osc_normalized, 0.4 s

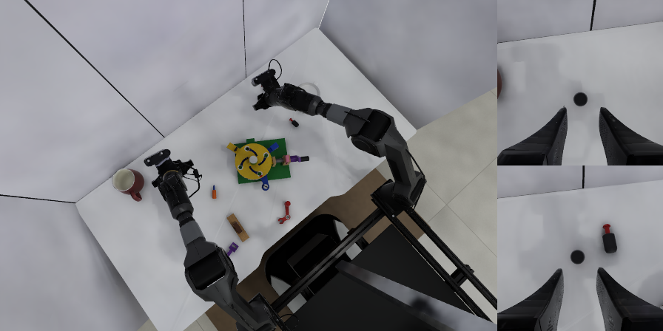R 548 -189 75, 48 -4 -88, -10 -99 -1, 32. L 549 230 78, 50 -7 -87, -14 -99 0, 31. Camera 240 140 1022, 15 -12 -98, -63 -78 0

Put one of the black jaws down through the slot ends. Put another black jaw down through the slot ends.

[0.002, 0.003, 0.002, 0.000, 0.000, 0.000, 0.36, 0.000, 0.000, 0.000, 0.000, 0.000, 0.000, 0.36]
